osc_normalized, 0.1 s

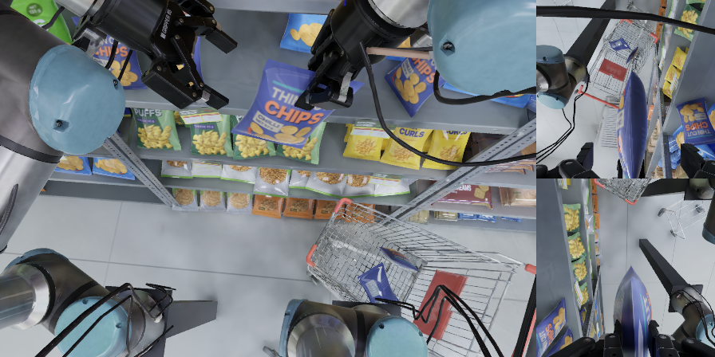R 344 -76 394, -8 40 -91, -100 2 10, 28. L 350 28 414, -9 -69 -72, 99 -2 -11, 87. Camera 75 -41 840, 31 2 -95, 6 -100 0

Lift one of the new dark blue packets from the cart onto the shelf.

[0.000, 0.000, 0.000, 0.000, 0.000, 0.000, 1.00, -0.003, -0.015, -0.031, -0.010, 0.000, -0.010, -0.99]
